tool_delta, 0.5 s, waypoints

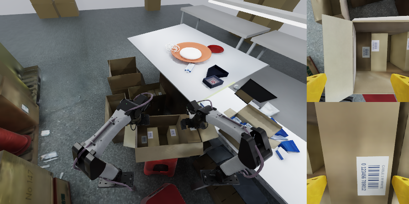R 233 767 403, -8 98 18, 99 7 9, 93. L -118 652 379, -9 95 31, 99 6 9, 93. Camera 869, -2 77 63, 100 3 0

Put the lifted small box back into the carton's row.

R499500503499499500501 L500500500500500500501
